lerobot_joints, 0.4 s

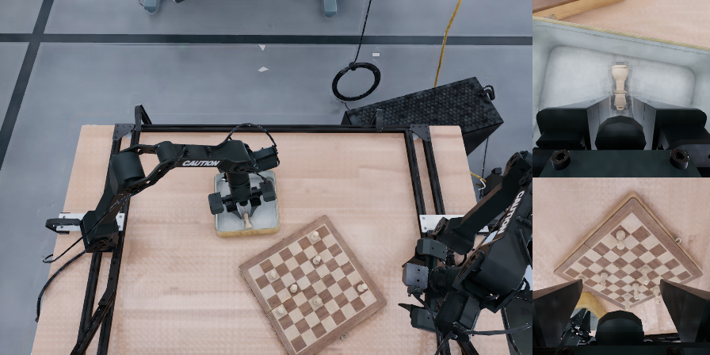R joints 54 70 66 -77 20 66, -138 -289 202, 9 37 -93, -98 22 0, 79. L joints 23 125 86 -54 25 -80, 80 79 21, -41 -9 -91, -24 97 1, 24. Camera -246 17 1069, 39 0 -92, 0 -100 0
{"right_j1.pos": 54.2, "right_j2.pos": 70.3, "right_j3.pos": 66.0, "right_j4.pos": -77.0, "right_j5.pos": 20.1, "right_j6.pos": 66.0, "right_grip.pos": 99, "left_j1.pos": 23.3, "left_j2.pos": 125.2, "left_j3.pos": 85.5, "left_j4.pos": -54.4, "left_j5.pos": 24.7, "left_j6.pos": -79.5, "left_grip.pos": 29}

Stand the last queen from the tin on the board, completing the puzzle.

{"right_j1.pos": 54.2, "right_j2.pos": 70.3, "right_j3.pos": 66.0, "right_j4.pos": -77.0, "right_j5.pos": 20.1, "right_j6.pos": 66.0, "right_grip.pos": 99, "left_j1.pos": 23.1, "left_j2.pos": 125.3, "left_j3.pos": 85.5, "left_j4.pos": -54.3, "left_j5.pos": 24.5, "left_j6.pos": -79.7, "left_grip.pos": 8}
